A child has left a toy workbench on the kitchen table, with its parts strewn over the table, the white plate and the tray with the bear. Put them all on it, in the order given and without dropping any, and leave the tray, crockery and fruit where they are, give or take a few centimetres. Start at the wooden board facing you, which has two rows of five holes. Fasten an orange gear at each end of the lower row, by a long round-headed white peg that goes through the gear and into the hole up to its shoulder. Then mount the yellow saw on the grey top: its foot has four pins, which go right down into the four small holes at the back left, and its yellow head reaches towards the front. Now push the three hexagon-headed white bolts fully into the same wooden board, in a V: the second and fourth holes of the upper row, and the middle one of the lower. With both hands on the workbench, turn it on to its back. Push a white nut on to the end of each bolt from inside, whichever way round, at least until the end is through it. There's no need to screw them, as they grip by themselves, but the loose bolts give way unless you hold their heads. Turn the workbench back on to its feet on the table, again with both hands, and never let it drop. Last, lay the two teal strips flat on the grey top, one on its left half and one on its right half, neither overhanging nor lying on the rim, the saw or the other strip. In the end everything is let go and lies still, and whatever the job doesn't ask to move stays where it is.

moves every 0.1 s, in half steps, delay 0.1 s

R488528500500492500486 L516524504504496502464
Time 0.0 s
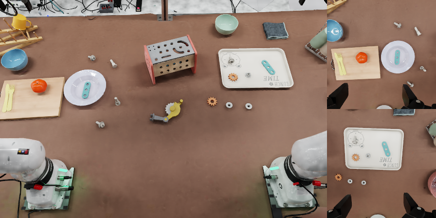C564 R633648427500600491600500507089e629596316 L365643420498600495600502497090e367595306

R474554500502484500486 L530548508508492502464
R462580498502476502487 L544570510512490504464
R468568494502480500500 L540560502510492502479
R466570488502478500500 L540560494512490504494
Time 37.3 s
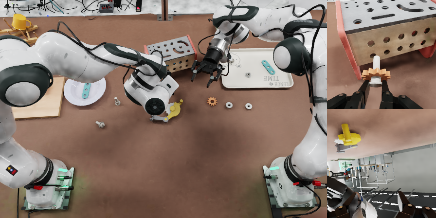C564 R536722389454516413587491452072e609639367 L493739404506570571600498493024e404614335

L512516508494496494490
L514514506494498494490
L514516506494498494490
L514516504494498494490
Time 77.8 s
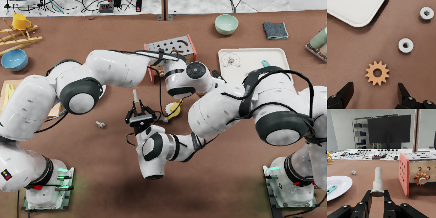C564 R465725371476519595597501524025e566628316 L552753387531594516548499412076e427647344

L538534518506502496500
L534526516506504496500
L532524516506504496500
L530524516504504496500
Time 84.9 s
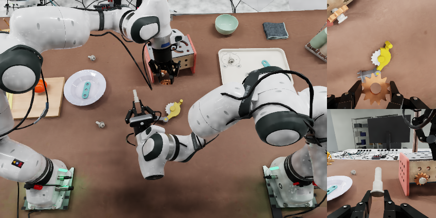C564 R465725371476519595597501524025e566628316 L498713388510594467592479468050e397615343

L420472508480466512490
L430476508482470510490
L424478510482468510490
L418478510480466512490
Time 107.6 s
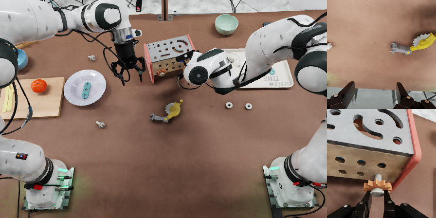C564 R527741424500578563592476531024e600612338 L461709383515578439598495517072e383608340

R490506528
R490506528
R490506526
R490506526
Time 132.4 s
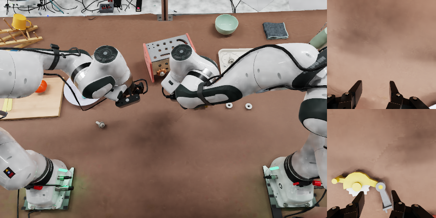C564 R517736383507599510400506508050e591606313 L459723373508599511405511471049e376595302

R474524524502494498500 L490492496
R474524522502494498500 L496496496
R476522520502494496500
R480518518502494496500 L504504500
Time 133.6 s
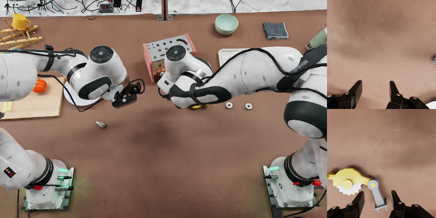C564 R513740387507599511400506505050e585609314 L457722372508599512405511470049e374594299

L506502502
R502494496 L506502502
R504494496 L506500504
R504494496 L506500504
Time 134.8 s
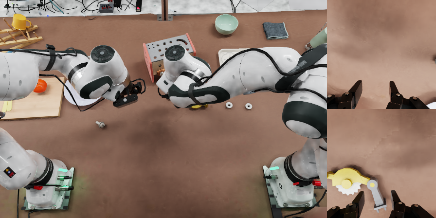C564 R513740387507599511400507505050e584610314 L458722372508599511405511470049e375594300

R504502498
R504502498
R504502498
hold
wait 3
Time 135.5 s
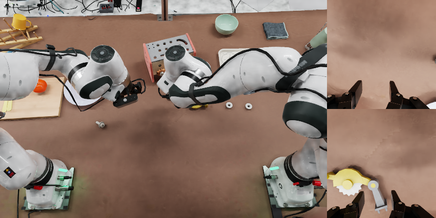C564 R513740386507599510400507505050e585610314 L458722372508599511405511470049e375594300

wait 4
R510526508
R522546514502502500500
R522548514
R520558516
R512558516
R506554514500502500500
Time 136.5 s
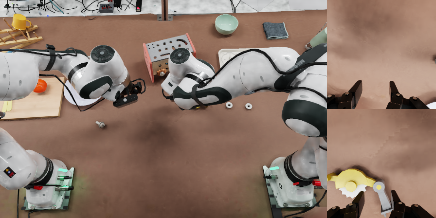C564 R518745387508599511400507506050e584610315 L458722372508599511405511470049e375594300

R500552514
R494548512
R492542512
R490534510
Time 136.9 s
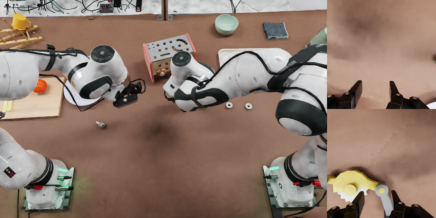C564 R520750388508599510401507507050e582612316 L458722372508599511405511470049e375594300

R488532510
R488530510
R488532510
R488536512
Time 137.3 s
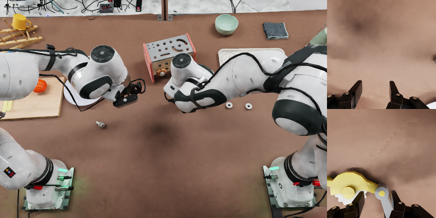C564 R520753388508599510401507507050e581613317 L458722372508599511405511470049e375594300

R488532512
R488526510
R488520510
R486516510
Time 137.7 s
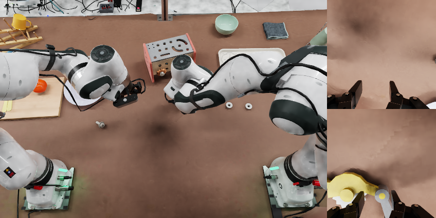C564 R520755389508599510401508507050e580614317 L458722372508599511405511470049e375594300

R486516510
R486516510
R488514510
R490512510
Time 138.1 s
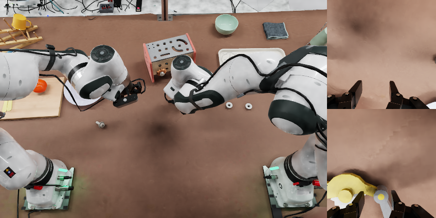C564 R520756389508599510400507507050e579615318 L458722372508599511405511470049e375594300

R492508508
R496502504
hold
R502496498
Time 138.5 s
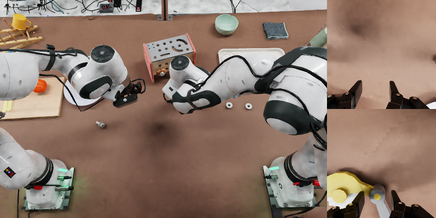C564 R518758390508599511400507507050e578616318 L458722372508599511405511470049e375594300

R502496496
R502496496
R502496496
R502496496
R502496496
R502496496
R502496496
R502496496
R502496496
R504496496
R504498496
R504498496
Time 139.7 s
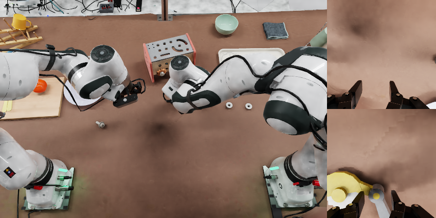C564 R518757390508599511400507507050e578616318 L458722372508599511405511470049e375594300

R506500496
R506500496
R504500496
hold
hold
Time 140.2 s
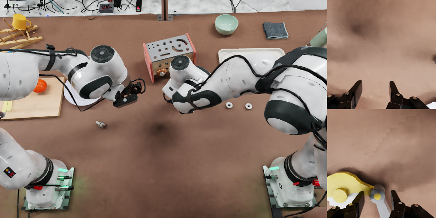C564 R518757390508599511400507507050e578616318 L458722372508599511405511470049e375594300

hold
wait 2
R500500500500500500460
R500500500500500500460
R500500500500500500460
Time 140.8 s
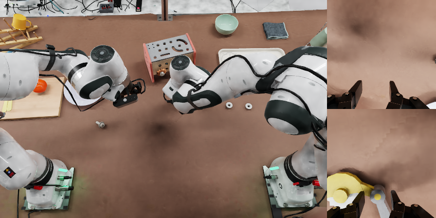C564 R518757390508599510400507507042e578616318 L458722372508599511405511470049e375594300

R500500500500500500466
R500500500500500500472
R500500500500500500472
R500500500500500500472
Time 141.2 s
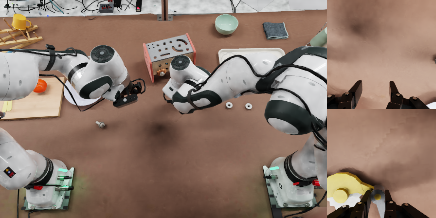C564 R518757390508599510400507507028e578616318 L458722372508599511405511470049e375594300

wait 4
R502470496 L502500516494492494480
R502442492 L504502532490484488480
R504416488498502502490 L506502544486480484481
R510414464496504504490 L510504552484478482495
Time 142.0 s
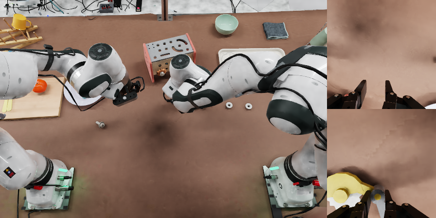C564 R518754389507599509400506507028e580614318 L457722374510599510407513465032e374594301

R520424442492508504490 L516508558482478480500
R526438422490510506490 L522510562482478480500
R528452410490514506490 L524510564482478480500
R526458406488516508490 L524512564482478482500
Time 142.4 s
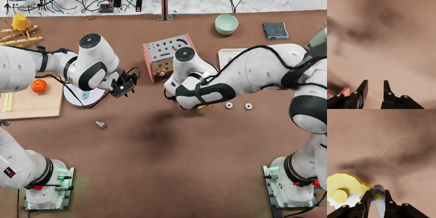C564 R519744383505600504400504509028e588608316 L456721380519598505413519455030e374595303

R525460402486516510490 L524512566482478482500
R516470426490514508490 L522510552486484486500
R512462432484520512490 L522510562484480484500
R506454434476526516490 L522510572480474478500
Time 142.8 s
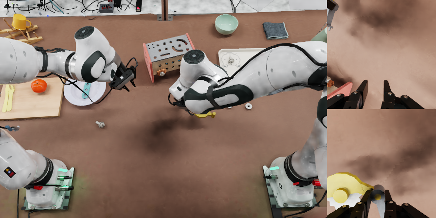C564 R523739370501600498401501513028e598602312 L457722387528596501421523443030e377595308

R498444442468532520490 L522508584476470474500
R494438454466532524490 L520512592474468472500
R490436476464532526490 L522512594474466470500
R488438492464532526490 L526512594472466470500
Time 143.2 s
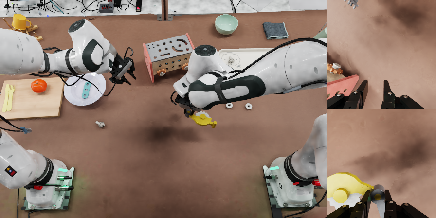C564 R523733360492598484404496527028e606599311 L458722396539592498434526430030e379597314

R486440508464532526490 L528512594472466468500
R482442518464532524490 L527510596472468468500
R476444528464532524490 L527508596474468468500
R468444538462534524490 L527508598474466468500
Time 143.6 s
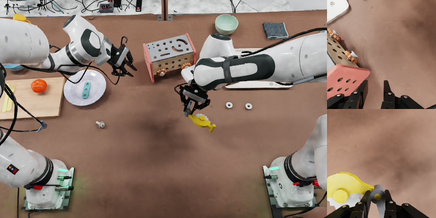C564 R522725357475591468410491543028e612597311 L459722408553585496454525415030e382600322

R464444548462534524490 L529508598474466466500
R462448558464532524490 L527508596476466466500
R458456568464532522490 L527508598476466464500
R456462576464532522490 L525508598476466464500
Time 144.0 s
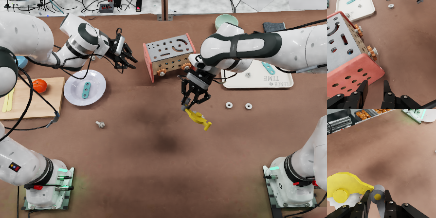C564 R519715359457579456420490559028e614597313 L461723420565576498475520405030e384603331

R454470586464532520490 L525508598476466464500
R452474592464532520490 L525508600476466464500
R449476602464532520490 L525506600474466464500
R449478606462530520490 L527506600474464464500
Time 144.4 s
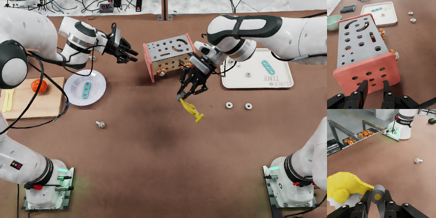C564 R513706368438560450434494575028e609599318 L462723434577563505498511401030e385609339

R449480612464530518490 L526504576480476472500
R449484614464528518490 L524502550486486482500
R459494596472522510490 L522500530492494488500
R460496594472520508490 L522494520494496490500
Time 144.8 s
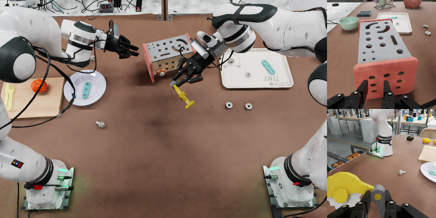C564 R507700379425544450444499583028e603603324 L462725442582556510511503401030e386613345

R455496596470522508490 L520494516496498490500
R456494592472520508490 L518496514496498490500
R457498598472520508490 L514498514496498492500
R455502604472518508490 L508502512
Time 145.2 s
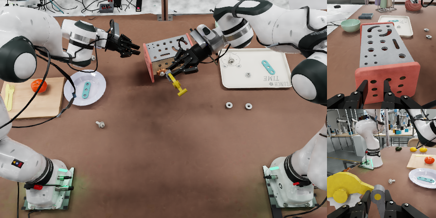C564 R502696391416530454454506589028e598608331 L464724444583554511512501401030e386614346

R453502610470520510490 L504504508
R464508588476514506490 L502502502
R464514588478512504490
R462514592478510504490 L500498496
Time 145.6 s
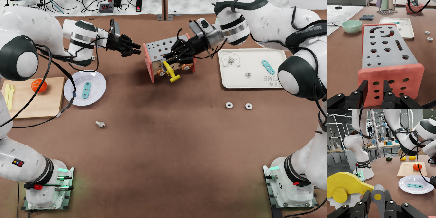C564 R498693403410519460462513591028e595614337 L465724445584553510513499401030e386615348

R457510602476512504490 L500496496
R464516586480508502490 L498496498
R466522590482506502490 L498496498
R464524594482506502490 L498496498
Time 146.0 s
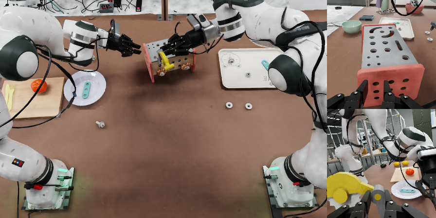C564 R494692413408513464466518592028e592619343 L465724445584553510513499401030e386615348

R459524604482506504490 L498498496
R466526588484504502490 L498498496
R466528590484504502490 L498498496
R464528592484504502490 L498498496
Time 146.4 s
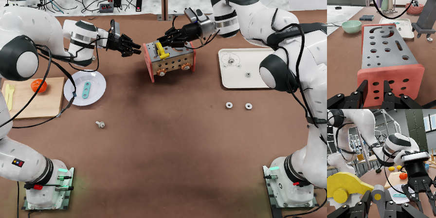C564 R490691426406508467470522593028e590627350 L465724445584552510513499401030e386615348

R459526602484506504490 L498498496
R464526584486504502490 L498498496
R466534582486504502490 L498498496
R466538576486504500490 L498500496
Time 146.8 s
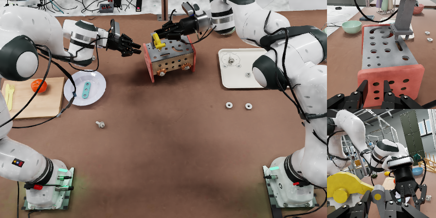C564 R486691437405503470472525593028e590636357 L465724445585552510513500401030e386615348

R466538572486504500490 L498502496
R468540568486504500490 L498502496
R472538554488504498490 L498502496
R478544540490502498490 L498502496
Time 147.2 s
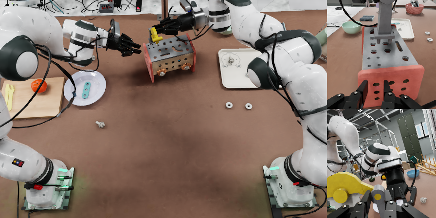C564 R484691445404500471473528592028e589645361 L465724445585552510513500401030e386615348

R482548528492502498490 L498502496
R484550520492502496490
R484550518492502496490
R486550516492502496490
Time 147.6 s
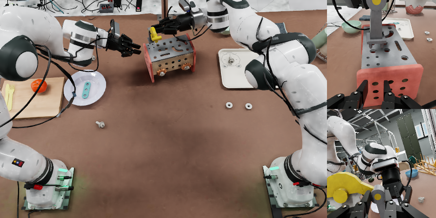C564 R483694448404500471473529592028e589650364 L465724445584553510513499401030e386615348

R486550516492502498490
R486550518492502498490
R488544516492502498490
R488538516494502498490
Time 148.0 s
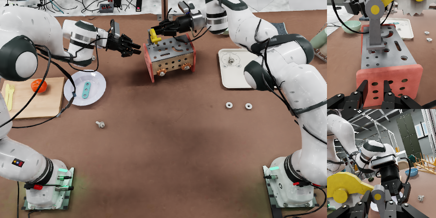C564 R482697448404500471472529592028e589652364 L465724445584553510513499401030e386615348

R488532514494504496490
R488530514494504496490
R488530512494502496490
R488530512494502496490
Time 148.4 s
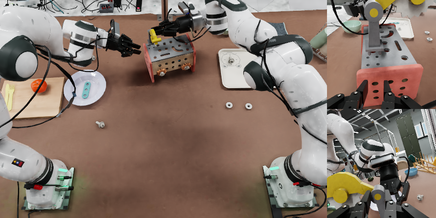C564 R482698449404500472473529592028e589653365 L465724445584553510513499401030e386615348

R490526510494502498490
R492520506
R496512504
hold
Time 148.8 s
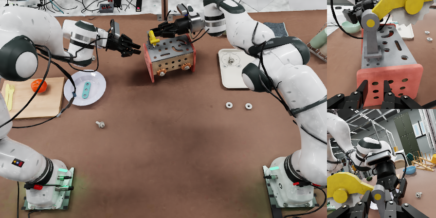C564 R481701450404500473474532591028e589656365 L465724445584553510513499401030e386615348

R502496502
R502492502
R502494500
hold
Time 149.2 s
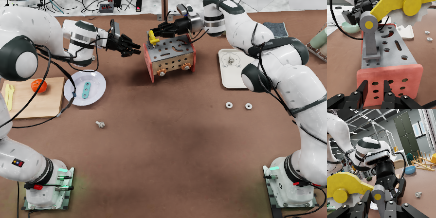C564 R481702450404500473474532591028e589657366 L465724445584553510513499401030e386615348

hold
R500500496
hold
hold
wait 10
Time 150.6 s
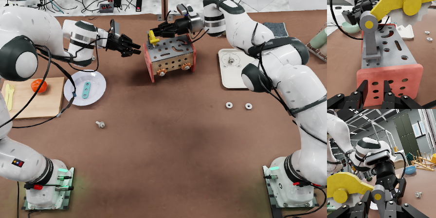C564 R481702450404500473474532591028e589657366 L465724445584553510513499401030e386615348

hold
hold
hold
hold
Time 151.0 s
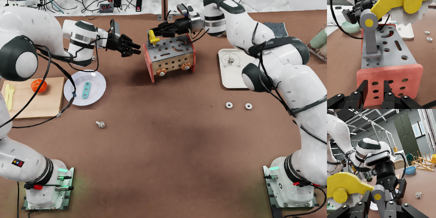C564 R481701450404500473474532591028e589656366 L465724445584553510513499401030e386615348

hold
R502508498
R504514498
R504514498
R504512498
R502508498
R500504500
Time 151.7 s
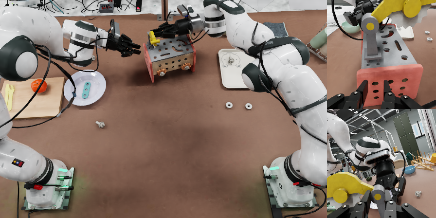C564 R481703450404500473475532591028e589656366 L465724445584553510513500401030e386615348

hold
hold
R502502500
R502502502
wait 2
R502506502
R502512502
R502516502
R502520502
R502522502
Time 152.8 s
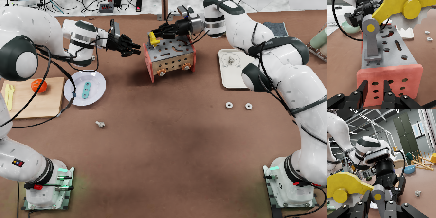C564 R482703450404500473475532591028e589656366 L465724445584553510513500401030e386615348

R502524502
R502528502
R502534502
R502536504
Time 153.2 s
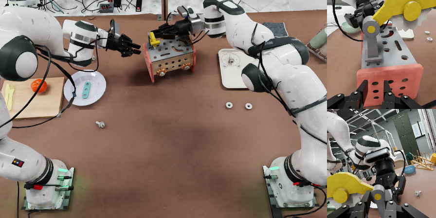C564 R481704449404500473474531591028e589657366 L465724445584553510513500401030e386615348

R502538504
R500500500
R500500500
hold
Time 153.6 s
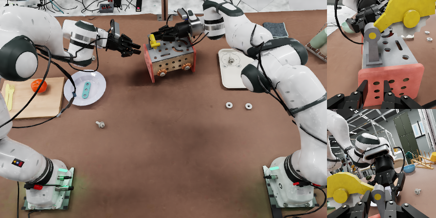C564 R481706449404500473474532591028e589658366 L465724445584553510513500401030e386615348

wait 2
R500500500500500500520
R500500500500500500520
R500500500500500500520
R500500502500500500514
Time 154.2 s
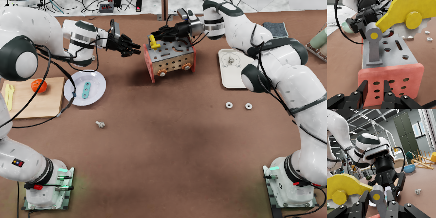C564 R481706449404500473474532591040e589658366 L465724445584553510513500401030e386615348

R502500504
R502500504
hold
hold
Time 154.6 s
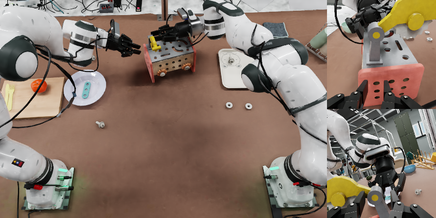C564 R482706449404499473474531591048e589658366 L465724445584553510513500401030e386615348

hold
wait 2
R530502502500502498500 L480488496498500502524
R560502506 L460478492494500504524
R580502506498504496500 L446468488490498504524
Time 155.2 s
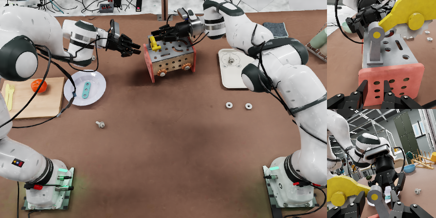C564 R483707450404500473474532591048e590657366 L464724445584553511513500401036e385615347

R588498478496506494500 L450468478480496508511
R586494446492508490500 L460472468472494512500
R578494420490512486500 L470480462468494514500
R577490402490514484500 L476486462466494516500
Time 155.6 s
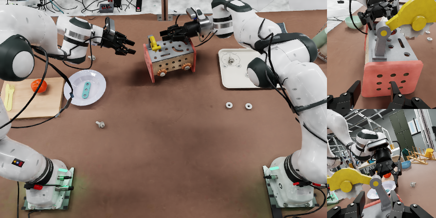C564 R492708451403503475478533592048e593652366 L459722446583555510515494401054e384613346

R575492396490516482500 L476490464466492516500
R577496394490518480500 L476492466466492518500
R560496418492516486500 L480492470474494514500
R564498420492516484500 L482490472474492514500
